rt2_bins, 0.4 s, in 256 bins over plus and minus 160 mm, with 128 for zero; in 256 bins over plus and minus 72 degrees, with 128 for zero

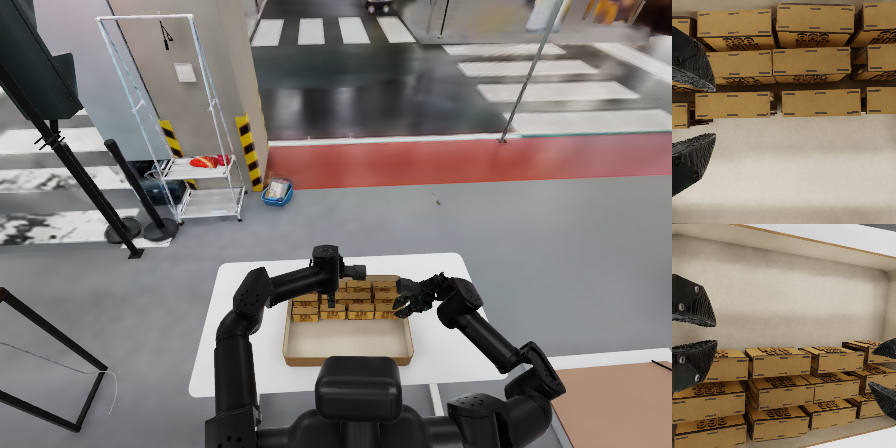R 468 -199 176, 15 47 -87, 99 -4 14, 14. L 533 35 164, 2 -4 -100, -100 7 -2, 42. Camera -98 42 1249, 69 -3 -72, -5 -100 -1

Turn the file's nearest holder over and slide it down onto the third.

0 128 128 128 128 128 128 217 119 161 155 108 119 129 141
